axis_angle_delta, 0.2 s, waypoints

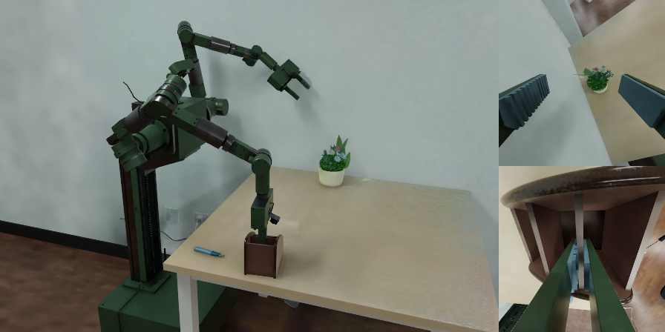R 541 -446 102, 1 1 -100, 14 -99 -1, 6. L 455 370 431, 78 1 -63, -31 -86 -40, 86. Camera 946 -1674 827, -32 88 -34, 94 34 0

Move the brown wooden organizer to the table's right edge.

right position: 0.0 0.0 0.0; rotation: -0.48 0.53 0.70 0.1; gripper: 3.6
left position: 0.0 0.0 0.0; rotation: -0.73 -0.58 0.36 0.1
